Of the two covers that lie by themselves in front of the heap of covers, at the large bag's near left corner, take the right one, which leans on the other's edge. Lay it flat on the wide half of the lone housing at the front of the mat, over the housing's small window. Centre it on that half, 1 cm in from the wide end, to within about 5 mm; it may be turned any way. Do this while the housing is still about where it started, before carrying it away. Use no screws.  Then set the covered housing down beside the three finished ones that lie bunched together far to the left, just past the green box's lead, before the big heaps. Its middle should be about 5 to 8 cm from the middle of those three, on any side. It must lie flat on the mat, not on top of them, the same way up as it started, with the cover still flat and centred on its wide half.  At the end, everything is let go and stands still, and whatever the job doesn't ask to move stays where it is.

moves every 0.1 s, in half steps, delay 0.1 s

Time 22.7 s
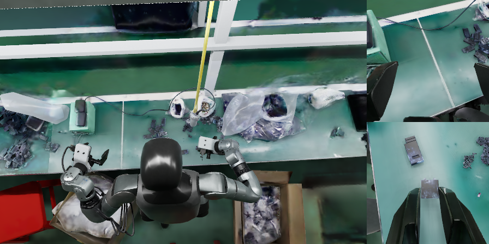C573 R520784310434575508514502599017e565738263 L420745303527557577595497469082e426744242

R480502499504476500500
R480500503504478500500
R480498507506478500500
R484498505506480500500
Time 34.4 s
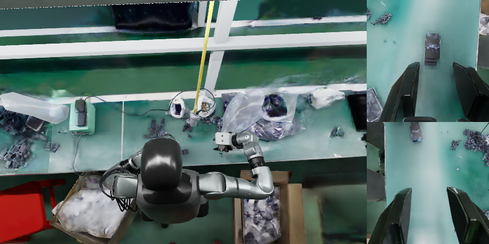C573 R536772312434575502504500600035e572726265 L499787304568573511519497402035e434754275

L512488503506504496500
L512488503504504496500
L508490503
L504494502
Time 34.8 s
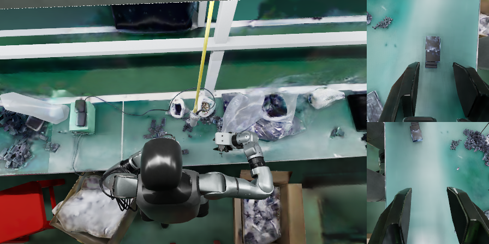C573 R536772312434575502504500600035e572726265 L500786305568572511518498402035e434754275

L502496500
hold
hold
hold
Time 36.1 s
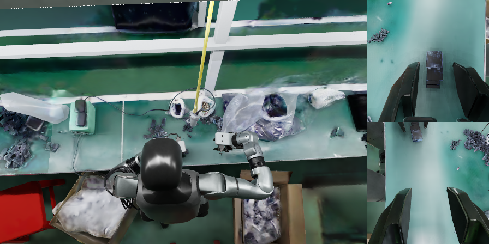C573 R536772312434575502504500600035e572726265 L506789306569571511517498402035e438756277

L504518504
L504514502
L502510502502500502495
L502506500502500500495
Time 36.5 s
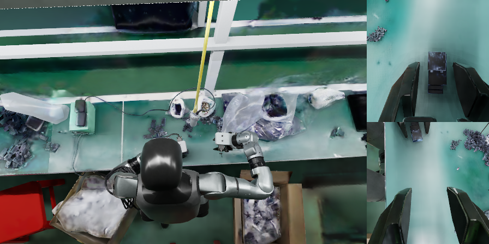C573 R536772312434575502504500600035e572726265 L507792307569572511517499402034e439757277

L500504500500500500494
L498504500500498500494
L496504500500498502494
L496504500500498502494
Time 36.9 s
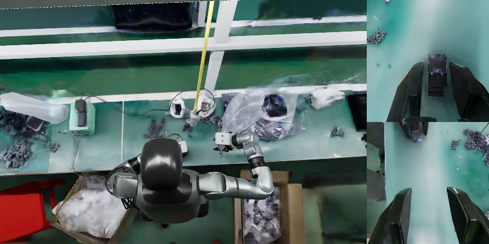C573 R536772312434575502504500600035e572726265 L507792307569571512517500401026e440757277

L496504500500498502494
L498504500500500502494
L498502500500500502494
L498502500500500502494
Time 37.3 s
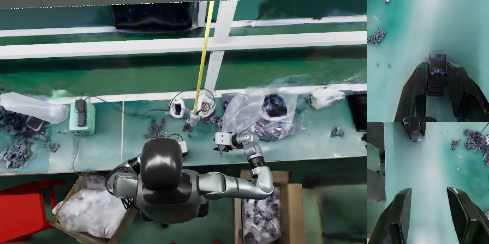C573 R536772312434575502504500600035e572726265 L507792307569571512517500401019e440757277

L498502500500500502494
L498502500500500500495
L498502500500500500507
hold
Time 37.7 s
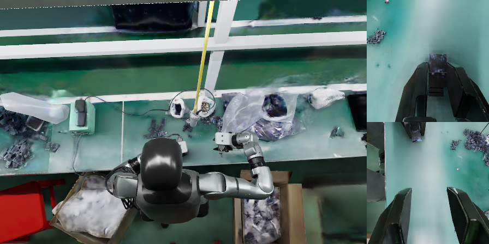C573 R536772312434575502504500600035e572726265 L507792307569571512517500401018e440757277

hold
L498492500
L498482500
L496470500
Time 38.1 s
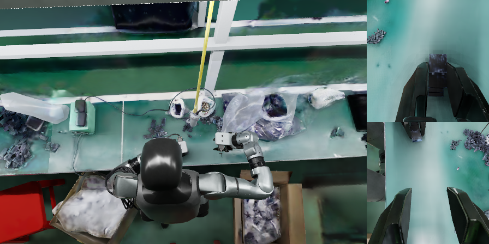C573 R536772312434575502504500600035e572726265 L507792307569572512517500402018e440757277

L498460500
L500456498
L502464496
L498466496
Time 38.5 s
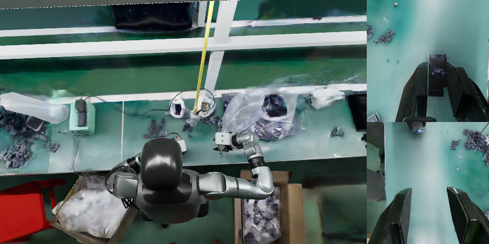C573 R536772312434575502504500600035e572726265 L505787308567573514519501402018e439756279

L494464494
L492460493
L496466496
L500478496
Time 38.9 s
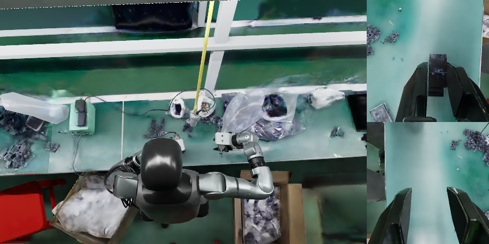C573 R536772312434575502504500600035e572726265 L503782307567573513519501402018e438755279

L504486496
L506490496
L506490496
L506490496
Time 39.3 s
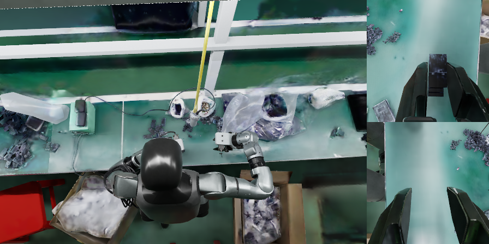C573 R536772312434575502504500600035e572726265 L503782307568573513519500402018e438755280

L506492498
L504496500
hold
hold
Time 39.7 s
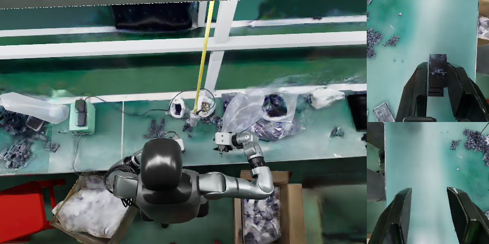C573 R536772312434575502504500600035e572726265 L503781307569572513518500402018e438755280

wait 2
L496502500498498500500e498500496
L484506501496490498500e487500485
L468510504494482496500e472498468
L449512507494472494500e459492451
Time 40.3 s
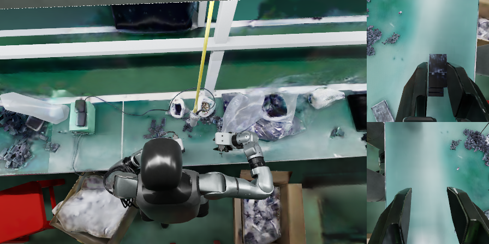C573 R536772312434575502504500600035e572726265 L502781307569571513521498402018e436755278

L435508510495466492500e450484439
L421506509497460492500e443474428
L411498510498456494500e441462424
L403490508502454496500e443448426
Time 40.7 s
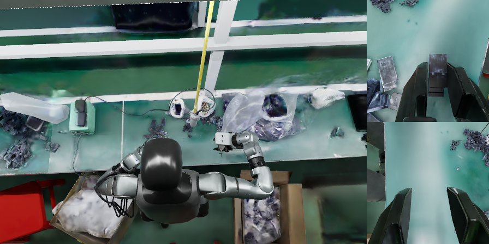C573 R536772312434575502504500600035e572726265 L489785307566571524541493409018e428751267

L403480508504454498500e447436430
L407474508508456503500e452428441
L417466508508462503500e459426453
L429462507508468505500e466424466
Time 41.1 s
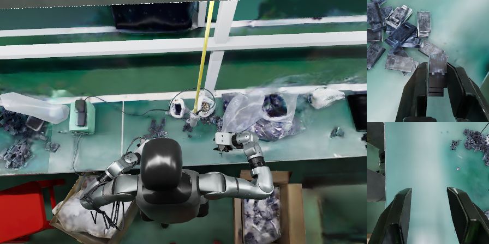C573 R536772312434575502504500600035e572726265 L471784306556572541564494424018e418740255

L443462510508474505500e473430478
L457466509508480503500e481440487
L470472506506484502500e486454493
L482480505504490502500e492470497
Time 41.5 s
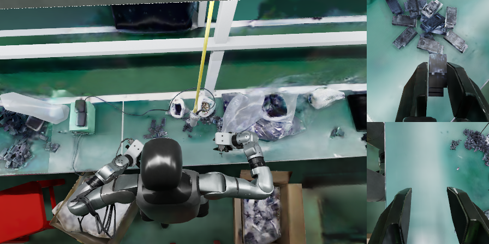C573 R536772312434575502504500600035e572726265 L461778307547572551575498434018e414729251

L494488504e496486500
L496498502
L496502498
L496504496
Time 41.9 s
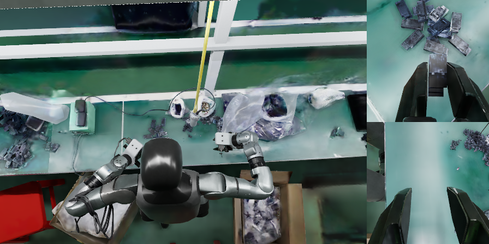C573 R536772312434575502504500600035e572726265 L460776308545571554577500436018e413726251

L496504496
L496502498
L498502498
hold
hold
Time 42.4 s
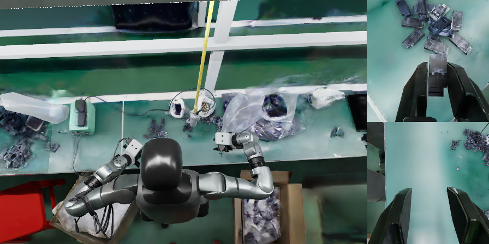C573 R536772312434575502504500600035e572726265 L460776308545572554577500436018e413726251

hold
L494502502500498500500e500500498
L477508512500488502500e500502498
L452514529500476504500e502504498
L423520543500462504500e502508498
L396522553500450504500e504510496
L368522555502438506500e504510496
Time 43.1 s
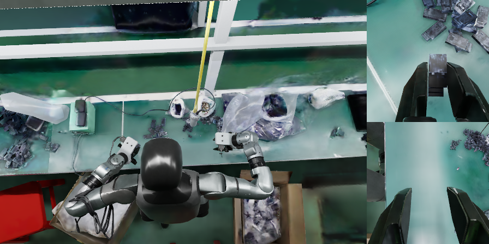C573 R536772312434575502504500600035e572726265 L451779312534573559586501449018e413726250

L344520552502428506500e504510496
L325516542504418506500e504512496
L310512527504412504500e504514498
L301506509506408504500e504514498
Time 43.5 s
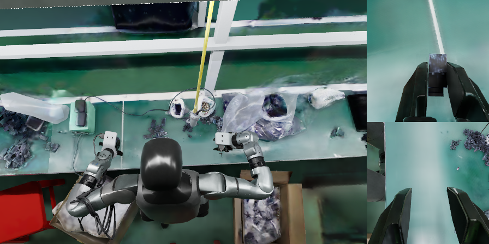C573 R536772312434575502504500600035e572726265 L424783320504574567599505489018e414728250

L298502487506406502500e504512498
L304500463508404501500e504512498
L315498442508406499500e504512496
L335498427508410499500e506512498
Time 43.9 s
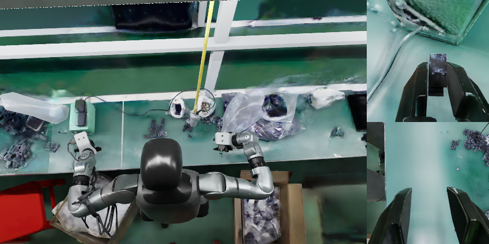C573 R536772312434575502504500600035e572726265 L391785316466573560590506543018e414730249

L357498418508418499500e504512498
L381498416508426497500e504510498
L407500422508438497500e504508498
L432500437506452498500e502506500
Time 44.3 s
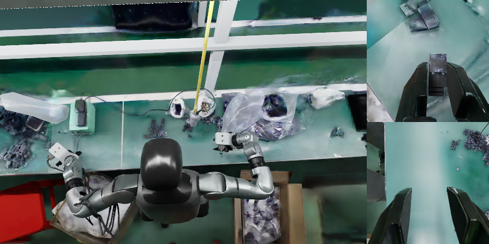C573 R536772312434575502504500600035e572726265 L369786303444572540561503579018e415732249

L457498457504468500500e502502500
L475496478504482500500e500502500
L489496491504492500500
L492496495
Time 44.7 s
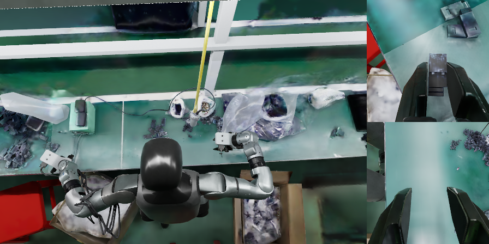C573 R536772312434575502504500600035e572726265 L362786297438572532547501588018e415733249

L494496498
L494496498
L494496498
L494496498
L496498498
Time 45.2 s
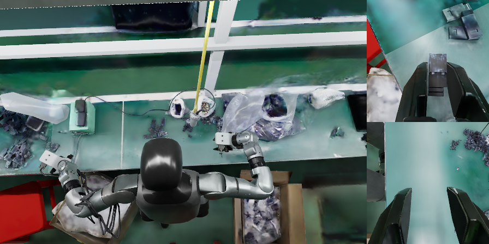C573 R536772312434575502504500600035e572726265 L362786297438571532546500589018e415733249

hold
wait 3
L496504502
L492508503
L492512505
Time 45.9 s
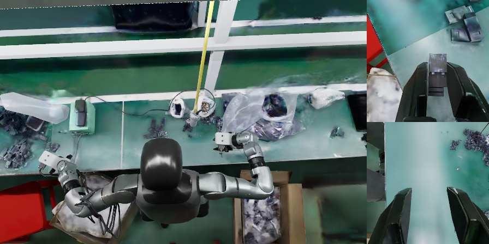C573 R536772312434575502504500600035e572726265 L361786296437571532544499590018e415733249

L492510505
L492508505
L492506505
L492506505
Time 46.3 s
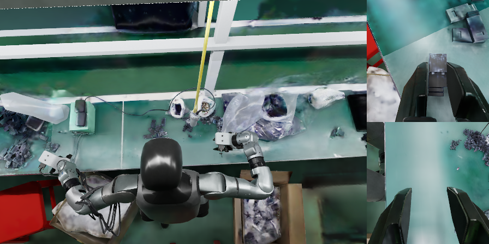C573 R536772312434575502504500600035e572726265 L360788297438572531544498590018e415734251

L494504504496504504500
L494504504496504504500
L494504506
L494502506
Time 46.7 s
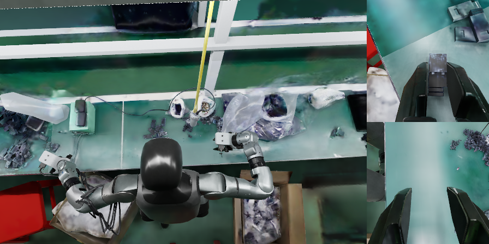C573 R536772312434575502504500600035e572726265 L359790297438572531544499590018e415735253

L494502504
L494502506
L496502506
L496502504
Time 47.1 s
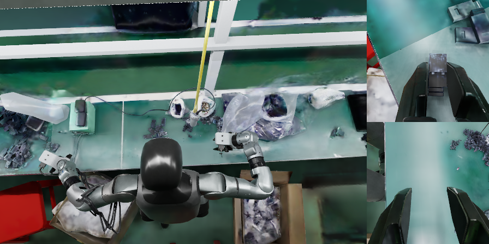C573 R536772312434575502504500600035e572726265 L359791298438572531544499590018e415736254

L498504504
L498506504
L498506504
L500506502
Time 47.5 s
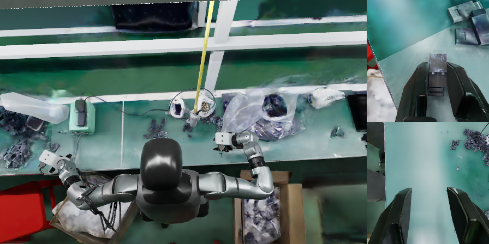C573 R536772312434575502504500600035e572726265 L358791298437572531544500590018e415736255

L500504502
hold
hold
hold
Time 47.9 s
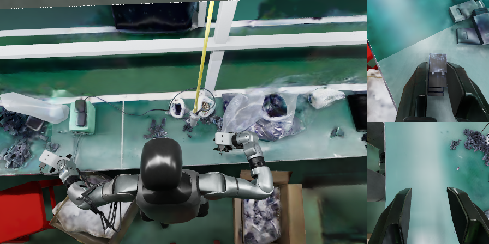C573 R536772312434575502504500600035e572726265 L358792298437572531544500590018e415736256

hold
hold
L502502502498502500517
L502502502500500500517
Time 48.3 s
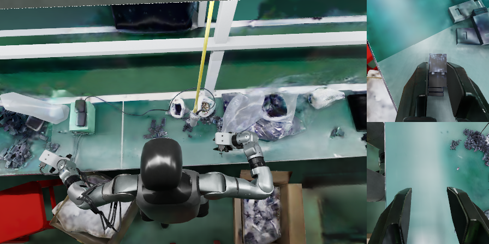C573 R536772312434575502504500600035e572726265 L358792298437571531545501589021e415737256

L502502500500500498511
hold
hold
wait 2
L502490498
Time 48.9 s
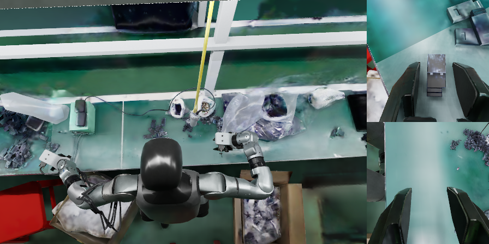C573 R536772312434575502504500600035e572726265 L358792298437571531545500589034e415736256

L502480498
L506470500
L504460504
L506456504
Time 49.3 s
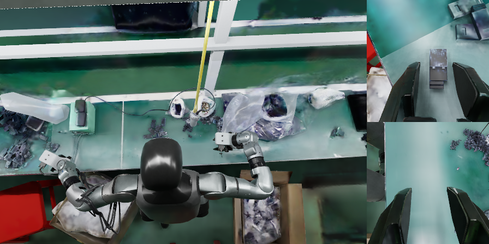C573 R536772312434575502504500600035e572726265 L360790297439573530546502589034e415735253

L504464506
L506466506
L510466503
L514464499
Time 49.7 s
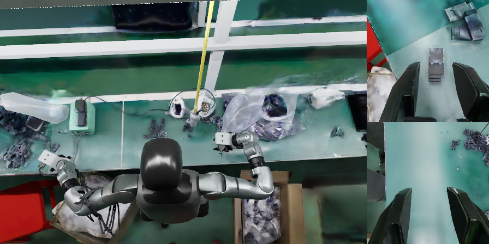C573 R536772312434575502504500600035e572726265 L361786296439573530546502589034e415732250

L510468503506498504500
L504480504
L498488504e504510496
L494492502e504510498
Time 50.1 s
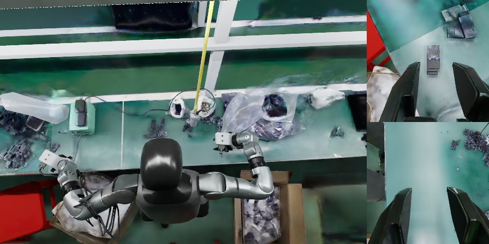C573 R536772312434575502504500600035e572726265 L363782296438572531546501589034e415731247

L494492502
L492490499
L492490499
L494492502
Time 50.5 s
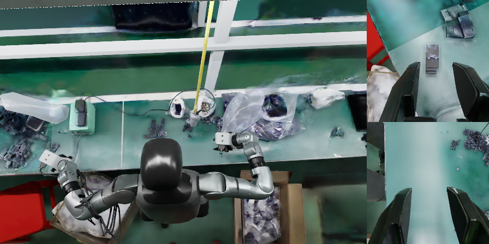C573 R536772312434575502504500600035e572726265 L364782296438572531545500589034e416732247

L496496500
hold
hold
hold
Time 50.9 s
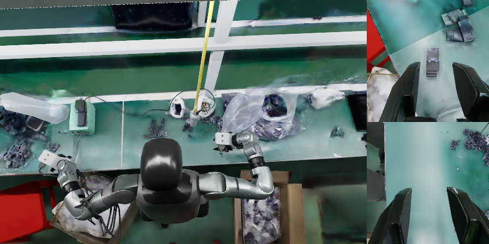C573 R536772312434575502504500600035e572726265 L363782296437571531545500589034e416732247

hold
hold
hold
hold
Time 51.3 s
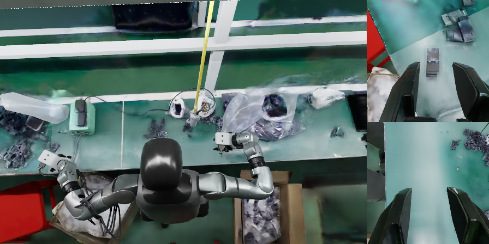C573 R536772312434575502504500600035e572726265 L363781296437571531545500589034e416732247

hold
hold
hold
hold
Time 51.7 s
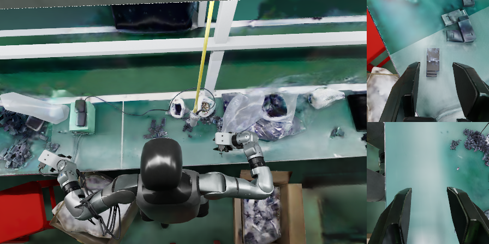C573 R536772312434575502504500600035e572726265 L363781296437571531545500589034e416732247

hold
hold
hold
hold
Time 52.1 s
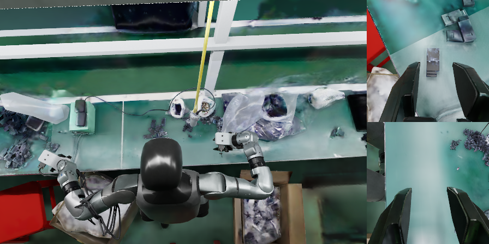C573 R536772312434575502504500600035e572726265 L363781296437571531545500589034e416732247

done
